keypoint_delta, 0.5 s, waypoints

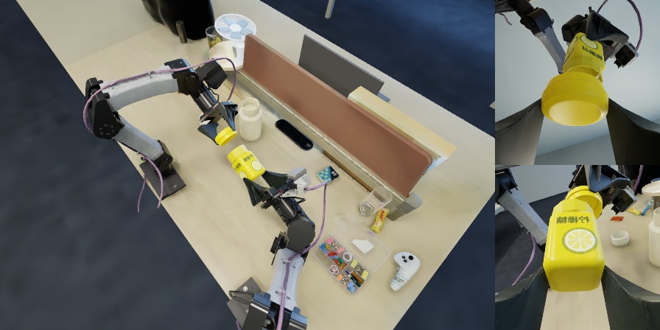R 15 591 313, -57 -26 77, 73 27 63, 54. L -71 575 442, 60 37 -71, 72 -64 27, 64. Camera 877, -1 86 51, 100 1 0

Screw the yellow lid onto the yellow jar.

R500501500530510527470488475 L511492480465501477527450497
